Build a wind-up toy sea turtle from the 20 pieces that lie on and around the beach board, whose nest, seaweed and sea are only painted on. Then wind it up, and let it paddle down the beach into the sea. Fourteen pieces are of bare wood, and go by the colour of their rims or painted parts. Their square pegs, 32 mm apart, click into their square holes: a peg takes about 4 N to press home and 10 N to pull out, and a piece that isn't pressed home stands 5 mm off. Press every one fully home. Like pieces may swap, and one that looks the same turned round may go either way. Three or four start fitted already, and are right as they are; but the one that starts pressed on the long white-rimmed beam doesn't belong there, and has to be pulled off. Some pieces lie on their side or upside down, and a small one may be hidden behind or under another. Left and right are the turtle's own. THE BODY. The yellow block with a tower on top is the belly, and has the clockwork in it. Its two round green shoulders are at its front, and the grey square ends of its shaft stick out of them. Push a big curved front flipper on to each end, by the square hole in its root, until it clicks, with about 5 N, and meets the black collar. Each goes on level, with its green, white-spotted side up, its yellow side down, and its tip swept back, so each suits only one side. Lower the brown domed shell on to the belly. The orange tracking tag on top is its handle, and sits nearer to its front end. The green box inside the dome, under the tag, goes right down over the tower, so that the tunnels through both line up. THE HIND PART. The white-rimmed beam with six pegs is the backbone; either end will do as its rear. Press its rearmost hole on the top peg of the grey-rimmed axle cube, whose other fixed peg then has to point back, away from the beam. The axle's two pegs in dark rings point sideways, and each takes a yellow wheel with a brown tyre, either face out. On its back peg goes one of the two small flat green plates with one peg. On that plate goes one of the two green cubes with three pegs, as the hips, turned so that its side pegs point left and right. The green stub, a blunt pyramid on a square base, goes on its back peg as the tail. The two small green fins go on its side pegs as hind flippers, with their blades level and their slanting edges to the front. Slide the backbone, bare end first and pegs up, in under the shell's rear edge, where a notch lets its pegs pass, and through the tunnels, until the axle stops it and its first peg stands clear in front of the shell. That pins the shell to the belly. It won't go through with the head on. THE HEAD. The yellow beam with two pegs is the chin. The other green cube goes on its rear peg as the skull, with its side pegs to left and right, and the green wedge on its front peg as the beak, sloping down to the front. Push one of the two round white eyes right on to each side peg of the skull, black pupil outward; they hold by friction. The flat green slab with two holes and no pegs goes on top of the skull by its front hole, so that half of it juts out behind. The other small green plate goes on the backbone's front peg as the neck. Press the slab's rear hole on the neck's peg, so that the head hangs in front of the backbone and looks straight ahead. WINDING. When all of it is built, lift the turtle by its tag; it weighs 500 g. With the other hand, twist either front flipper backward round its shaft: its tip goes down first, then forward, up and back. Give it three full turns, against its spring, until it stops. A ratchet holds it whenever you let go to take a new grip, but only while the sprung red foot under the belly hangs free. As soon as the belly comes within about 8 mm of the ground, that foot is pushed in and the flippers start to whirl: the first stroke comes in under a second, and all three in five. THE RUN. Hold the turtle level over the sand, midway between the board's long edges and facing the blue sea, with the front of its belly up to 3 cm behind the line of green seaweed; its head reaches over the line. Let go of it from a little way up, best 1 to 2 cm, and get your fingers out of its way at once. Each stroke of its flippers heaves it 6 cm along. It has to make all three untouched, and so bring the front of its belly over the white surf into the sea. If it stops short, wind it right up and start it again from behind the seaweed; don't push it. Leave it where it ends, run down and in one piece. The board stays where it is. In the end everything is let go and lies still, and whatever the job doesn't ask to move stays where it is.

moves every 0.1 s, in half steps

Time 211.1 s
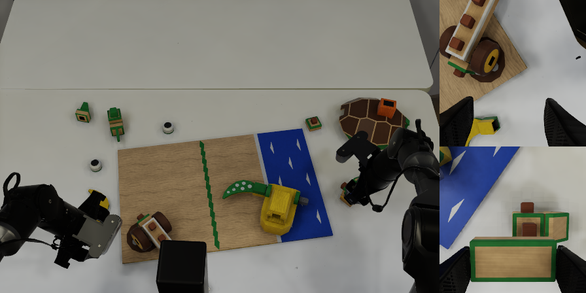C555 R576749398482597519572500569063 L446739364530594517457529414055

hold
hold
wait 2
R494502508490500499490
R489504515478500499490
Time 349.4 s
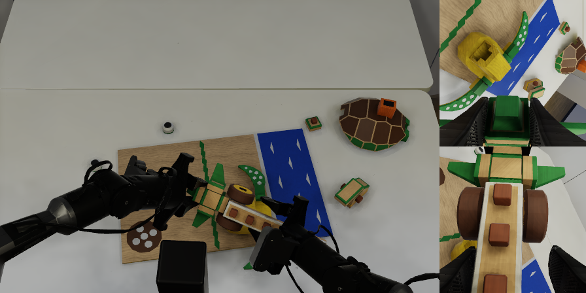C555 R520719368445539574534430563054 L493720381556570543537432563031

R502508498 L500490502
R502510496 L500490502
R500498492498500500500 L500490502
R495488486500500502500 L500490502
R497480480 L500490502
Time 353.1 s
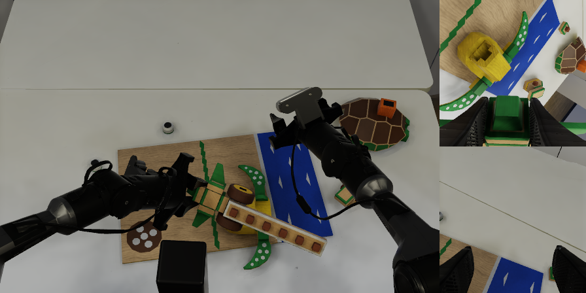C555 R536706420470546583589483542060 L493720381556570543537432563031

R556544533480518503500 L502490502
R570548540478522505500 L502490500
R552542527482516505500 L500492500
R553542523484516505500 L500492502
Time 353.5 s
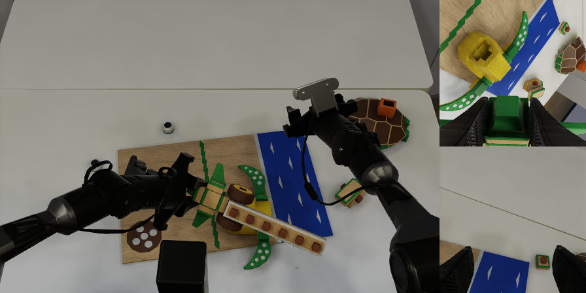C555 R546710426477551583594488533060 L493720381556570543537432563031

R561544525484518505500 L500490502
R574548530480522507500 L500492502
R555542521484518505500 L500492502
R557542517484518505500 L500490502
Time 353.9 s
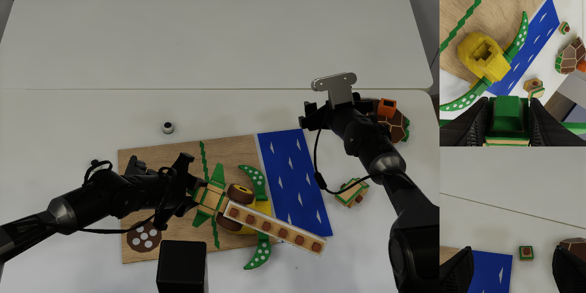C555 R556714431485555582597493523060 L493720381556570543537432563031

R565544516484520505500 L500490502
R577548520482522505500 L500490502
R559542513484516503500 L500492502
R559542509484516505500 L502490502
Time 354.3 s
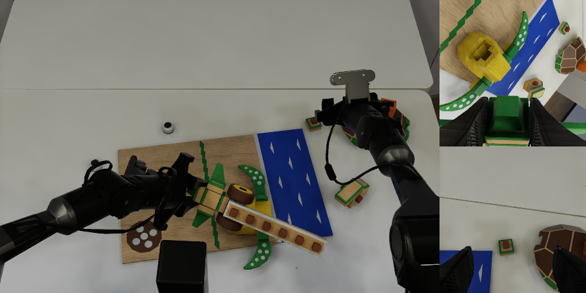C555 R566718434492559580599496512060 L493720381556570543537432563031

R567544508484520505500 L502492500
R581548511484524505500 L502492500
R560542507486518505500 L500492502
R560542503486518505500 L500492502
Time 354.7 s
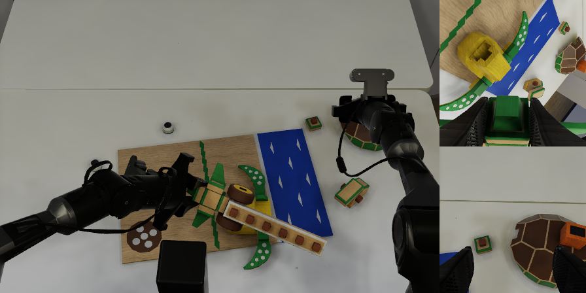C555 R577722437500562578600499501060 L493720381556570543537432563031

R568544500484520505500 L500492502
R582548501484524507500 L500492502
R562542499486518505500 L500492502
R558546505486518505500 L500492502
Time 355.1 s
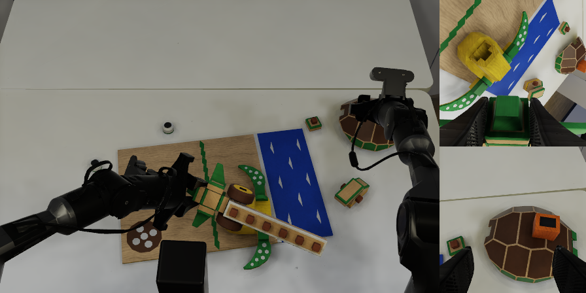C555 R588725439507566575599502489060 L493720381556570543537432563031

R559552511486518505500 L500492502
R563556515486520505500 L500492502
R544546506488514503500 L500492502
R529542510492508502500 L500492502
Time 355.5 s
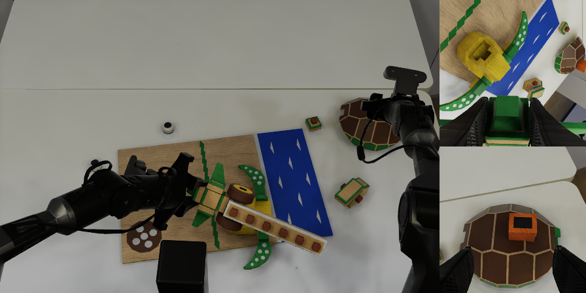C555 R597731442513569572598503480060 L493720381557570543537432563031

R519540517494506502500 L502492502
R517542519494504500500 L502494500
R517540517494504500500 L502494500
R515534513496504500500 L500494502
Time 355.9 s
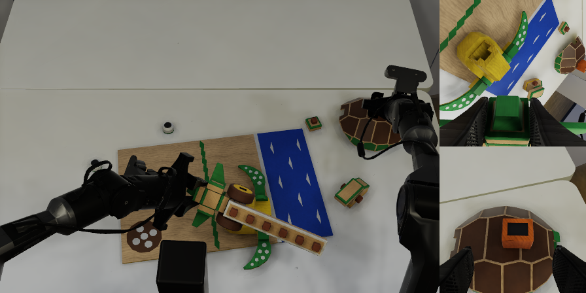C555 R599735446514569571597503478060 L493720381557570543537432563031

R513528509 L500494502
R508526508 L500494502
R507524510 L500494502
R507526510 L500494502
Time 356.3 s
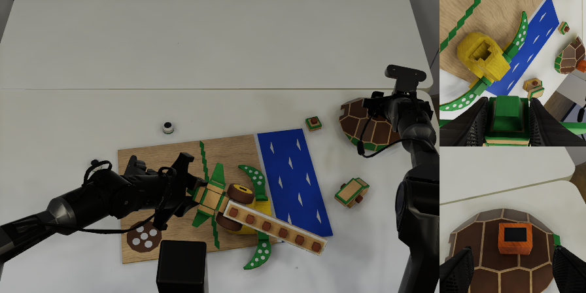C555 R600737448515569571597503477060 L493720381557570543537432563031

R506522506 L500494502
R504518500 L502494502
R504516498 L502494500
R504514496 L502494500
R504514496 L500494502
R502516492 L500494502
R499516490 L500494502
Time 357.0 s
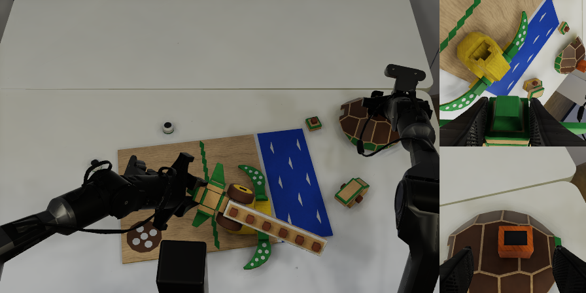C555 R600737449515569571597503476060 L493720381557570543537432563031

R499516490 L500494502
R499518490 L500494502
R499516490 L500494502
R500514492 L500494502
R500514492 L502494502
R499514490 L502494500
R499514490 L502494500
R500514492 L500494502
R500512492 L500496502
R500512492 L500496502
R500512492 L500496502
R500512492 L500496502
R500512492 L502496502
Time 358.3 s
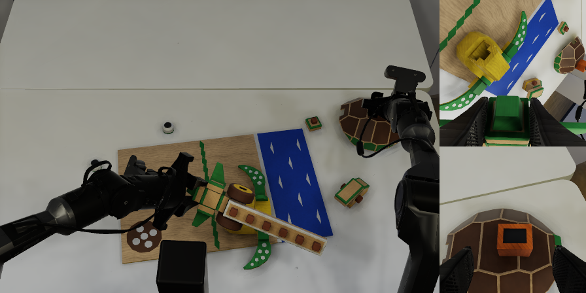C555 R600738448515570570597503476060 L493719381557570543537432563031

R500512492 L502496502
R500508494 L500496502
L500496502
L502496502
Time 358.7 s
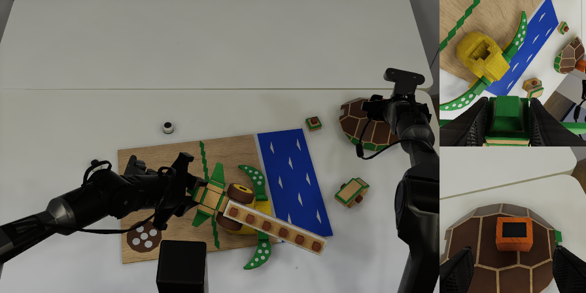C555 R600740447515570569597503476060 L493719381557570543537432563031

L502496502
R507516520 L502496502
R510530533 L500496502
R512536543 L500496502
R510532530 L502496502
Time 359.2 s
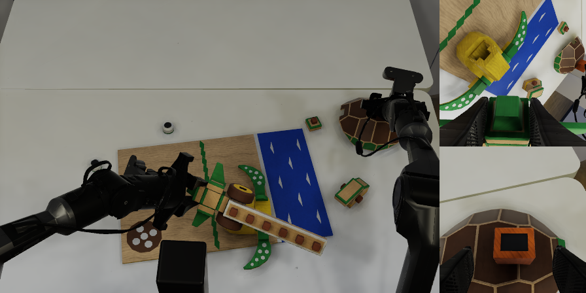C555 R601743452515570570597503476060 L493719381557570543537432563031

R507528524 L502496500
R505526522 L502496502
R505524522500500502500 L500496502
R505522520 L500496502
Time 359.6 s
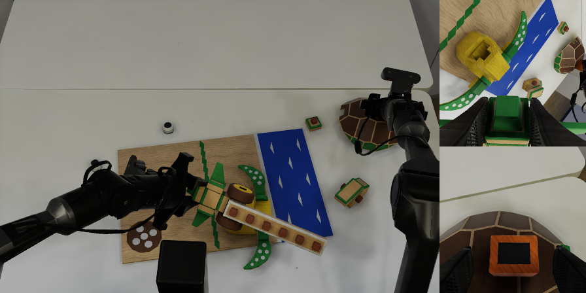C555 R602747455515571569597503477060 L493719381557570543537432563031

R505518516 L500496502
R505516514498502502500 L500496502
R505516512 L502496502
R505518512 L502496500
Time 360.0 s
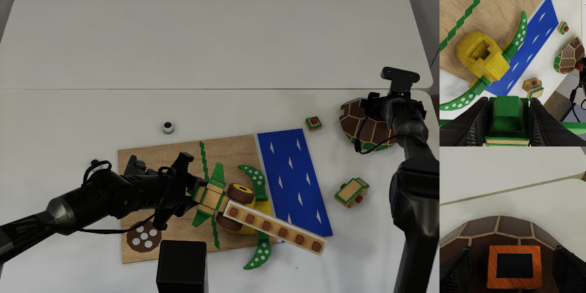C555 R602749457514570570597503477060 L493719381557570543537432563031

R502518506 L502496502
R502514502 L500496502
R502508500 L500496502
R500502500 L500496502
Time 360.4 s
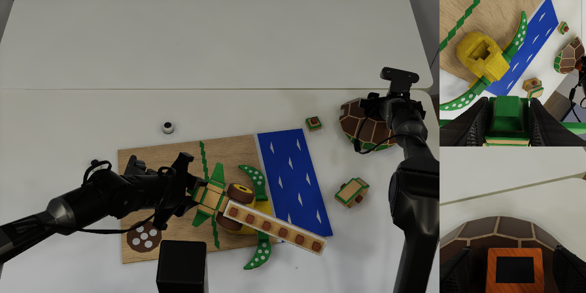C555 R602750458514570570597504476060 L493719381557570543537432563031

R500502500498500500460 L500496502
R500504500498500500460 L500496502
R500504500498500500460 L502496502
R500506500498500500465
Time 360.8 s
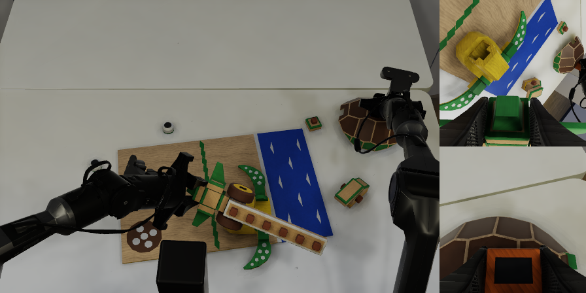C555 R602749458514570570597503476036 L493719381557570543536431563031

R500506500498500500465
R500504500498500500465
R500504500
R500504500
R500506500
R500504500
R500504500
R500504500
R500504500
R500504500
